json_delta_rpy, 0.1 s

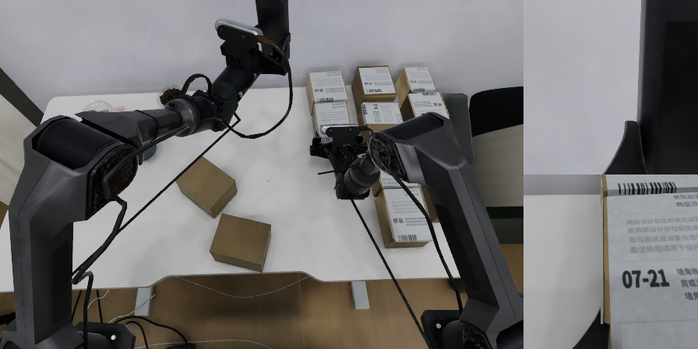R 509 -187 46, 91 0 -41, 0 -100 1, 80. L 557 -21 333, 85 -53 2, -53 -84 7, 62. Camera -1 3 770, 48 1 -88, -3 -100 -3

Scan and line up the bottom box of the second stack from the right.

{"right": {"grip": 0.60}, "left": {"position": {"x": 0.4, "y": 0.5, "z": 0.0}, "grip": 0.45}}
